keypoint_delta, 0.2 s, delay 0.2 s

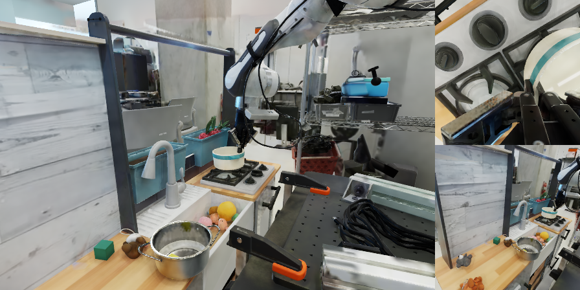R 92 269 936, -9 100 4, -84 -5 -54, 5. Camera 382, 0 25 97, 100 0 0

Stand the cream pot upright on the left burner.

R496497503492500494500500499
